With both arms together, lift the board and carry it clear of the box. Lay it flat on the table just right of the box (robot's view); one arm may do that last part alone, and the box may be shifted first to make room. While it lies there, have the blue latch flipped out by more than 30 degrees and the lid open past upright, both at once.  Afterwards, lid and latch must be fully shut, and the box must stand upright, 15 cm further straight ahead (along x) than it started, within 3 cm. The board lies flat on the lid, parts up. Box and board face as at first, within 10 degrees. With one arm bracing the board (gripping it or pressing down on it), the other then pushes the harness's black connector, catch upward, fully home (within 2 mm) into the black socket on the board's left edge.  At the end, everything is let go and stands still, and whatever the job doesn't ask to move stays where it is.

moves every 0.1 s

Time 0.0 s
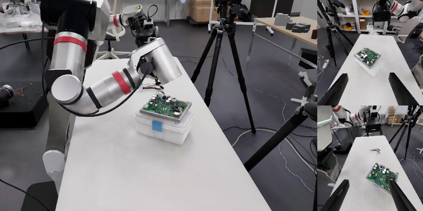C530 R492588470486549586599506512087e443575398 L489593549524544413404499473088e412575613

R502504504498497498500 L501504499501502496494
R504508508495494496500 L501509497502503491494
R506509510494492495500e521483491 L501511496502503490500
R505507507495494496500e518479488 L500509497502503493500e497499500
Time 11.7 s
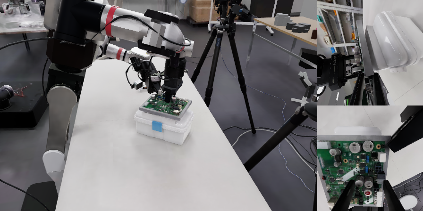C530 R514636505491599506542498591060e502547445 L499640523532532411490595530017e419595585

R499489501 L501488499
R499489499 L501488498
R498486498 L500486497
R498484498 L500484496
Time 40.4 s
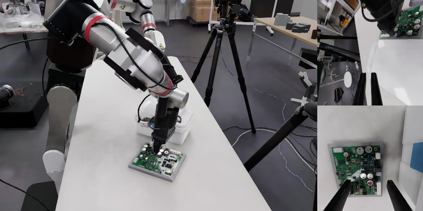C530 R503665454489599506547500588078e486557412 L521634501544567440421561509008e477554589

R497492503504511501500
R495495504506516502500
R492498503506518503500
R492498503507518502500
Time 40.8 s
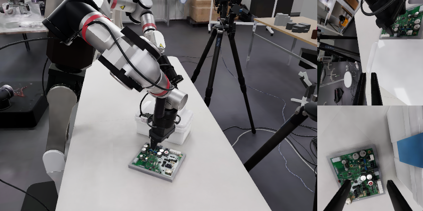C530 R501662456489598517566494575078e483555407 L521634501544567440421561509008e477554589

R492498503507518502500
R492498502506518503500
R493497503506518503496
R492497503506518502500e485501487
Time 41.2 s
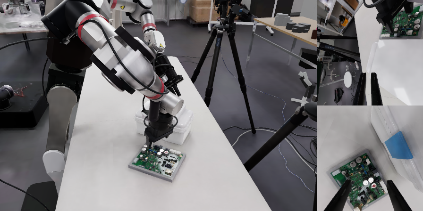C530 R498661457492596528583491554076e479554403 L521634501544567440421561509008e477554589

R492497503507518502500e484502487
R492498503507518502500
R493498502506519503500
R492498503506518503500
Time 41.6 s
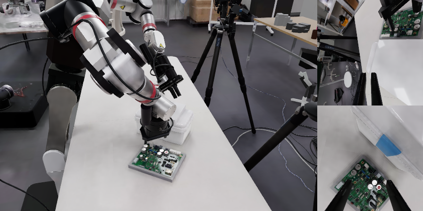C530 R495660458498592539595490529074e473554398 L521634501544567440421561509008e477554589

R493497502506518502500
R493498502506517502500
R495499501504510501500
R495499502504509501495
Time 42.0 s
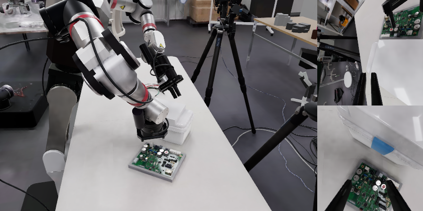C530 R493660459504590544599491510074e469554396 L521634501544567440421561509008e477554589

R496498502504512501495
R495499501504511501500
R496498502504510501500
R495498501504510502500
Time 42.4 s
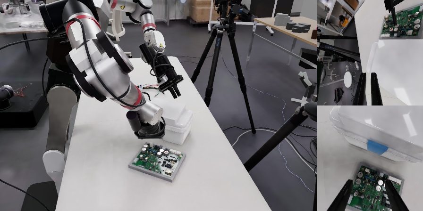C530 R492659460511587549599492491070e465555393 L521634501544567440421561509008e477554589

R495498501503509501500
R496499501503508501500
R496499502503507501500
R497499503503507501500
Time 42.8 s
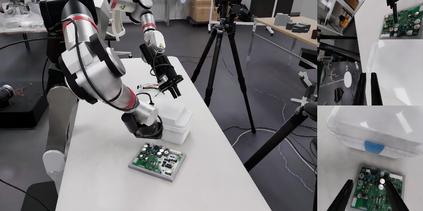C530 R491658460516585550598494479070e460556392 L521634501544567440421561509008e477554589

R497499503503507501500
R496500502503507501500
R496500502503507501500
R497499502502505501500
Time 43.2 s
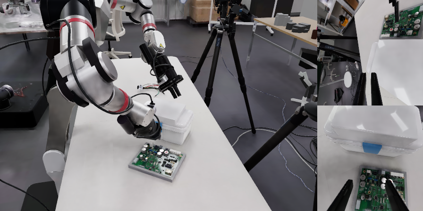C530 R490658460519584551595496471070e455558391 L521634501544567440421561509008e477554589

R497499503502505501500
R497499503502506501500
R496499502503506501500
R497499502503506501500
